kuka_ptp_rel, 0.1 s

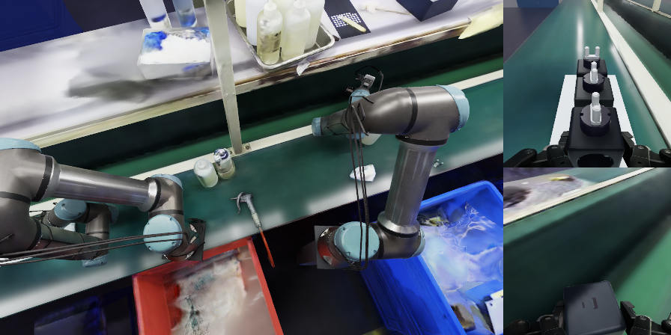R joints -85 -131 -111 17 65 -157, 724 -484 51, 67 -36 -65, -47 -88 0, 63. L joints 12 -126 -142 52 95 -183, -1 853 57, -24 78 -58, 95 30 0, 58. Camera -100 2 1018, 39 3 -92, 3 -100 -2

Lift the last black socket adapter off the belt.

R: GRIP(22.9)
L: GRIP(17.9)
